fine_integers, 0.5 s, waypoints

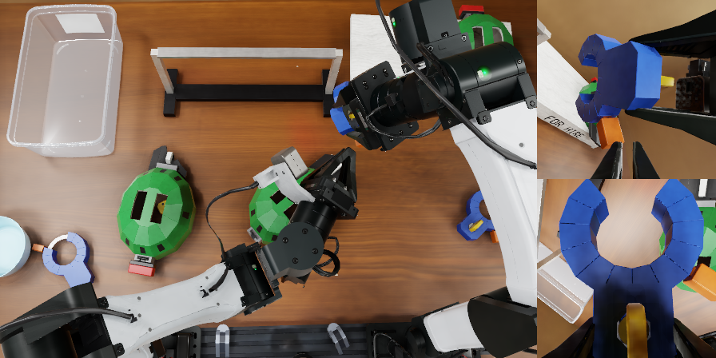R 319 -90 293, 23 43 -88, -78 -46 -42, 42. L 266 -88 268, 88 -48 -1, -19 -38 90, 9. Camera 30 32 894, 31 -1 -95, -2 -100 0
31854,-8978,29264,-23262,12466,20,4228,26605,-8830,26801,16312,5288,11621,863

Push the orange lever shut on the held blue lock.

31775,-8981,29256,-23286,12412,-52,0,29846,-10101,26223,16192,5175,11518,836
